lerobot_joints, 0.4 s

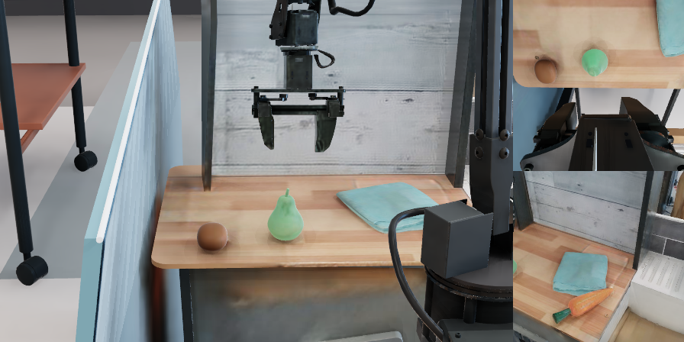R joints 24 6 18 6 78 22, 242 135 123, -23 1 -97, 0 -100 -1, 45. Camera -548 205 403, 93 -3 -37, -4 -100 0
{"j1.pos": 23.8, "j2.pos": 6.4, "j3.pos": 17.9, "j4.pos": 6.4, "j5.pos": 77.8, "j6.pos": 22.1, "grip.pos": 100}

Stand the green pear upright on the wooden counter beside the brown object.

{"j1.pos": 26.3, "j2.pos": 2.8, "j3.pos": 22.9, "j4.pos": 3.4, "j5.pos": 68.8, "j6.pos": 27.2, "grip.pos": 100}
